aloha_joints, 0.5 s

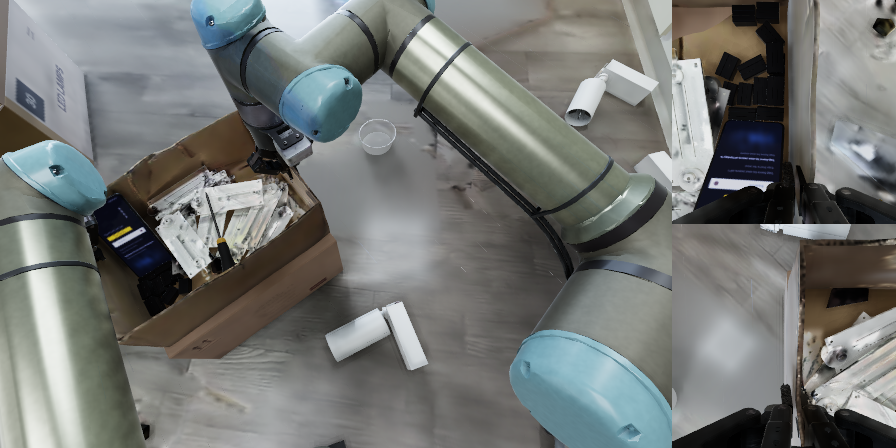R joints 118 -56 43 -77 -91 12, 570 154 340, 0 0 -100, -29 96 0, 6. L joints 100 -81 78 -87 -90 -6, 526 534 345, 1 0 -100, -29 96 0, 5. Camera 215 137 862, 39 -5 -92, -31 -95 -8
[1.749, -1.418, 1.358, -1.527, -1.578, -0.103, 0.06, 2.067, -0.982, 0.748, -1.348, -1.581, 0.211, 0.07]

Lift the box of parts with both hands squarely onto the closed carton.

[1.749, -1.412, 1.298, -1.467, -1.576, -0.110, 0.44, 2.065, -0.984, 0.702, -1.315, -1.574, 0.208, 0.43]
